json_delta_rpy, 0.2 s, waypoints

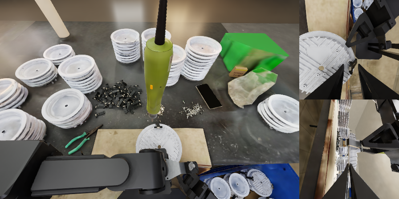R 336 -69 63, 71 68 16, -19 -3 98, 3. L 331 -11 102, 0 -26 -97, -100 -3 1, 35. Camera 329 35 539, 54 -2 -84, -2 -100 1

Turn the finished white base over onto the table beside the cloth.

{"right": {"position": {"x": 0.0, "y": -0.2, "z": -0.1}, "grip": 0.00}, "left": {"position": {"x": -0.7, "y": 0.4, "z": 9.4}, "rotation": {"roll": 0.4, "pitch": 0.1, "yaw": 0.8}, "grip": 0.42}}
